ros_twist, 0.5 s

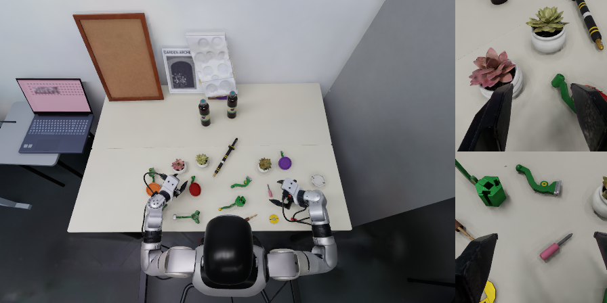R 274 -181 95, 33 73 -60, 90 -44 -4, 82. L 323 218 77, 79 -43 -43, -53 -84 -14, 48. Camera -9 14 1030, 44 1 -90, 3 -100 1

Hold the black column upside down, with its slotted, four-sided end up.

right_twist: {linear: {x: 0.000, y: 0.000, z: 0.000}, angular: {x: 0.00, y: 0.00, z: 0.00}}
right_gripper: {position: 0.082}
left_twist: {linear: {x: 0.031, y: -0.134, z: -0.029}, angular: {x: -0.14, y: 0.07, z: 0.05}}
left_gripper: {position: 0.048}
